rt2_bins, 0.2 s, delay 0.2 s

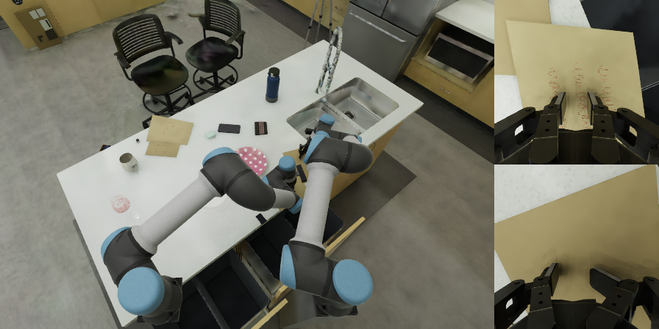R 771 -373 16, -19 28 -94, -5 -96 -28, 40. L 556 -258 27, 4 -19 -98, -98 -19 0, 26. Camera -127 4 1338, 55 -2 -84, -4 -100 0

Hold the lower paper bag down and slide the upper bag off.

0 128 128 128 128 128 128 136 122 135 128 128 128 126 178
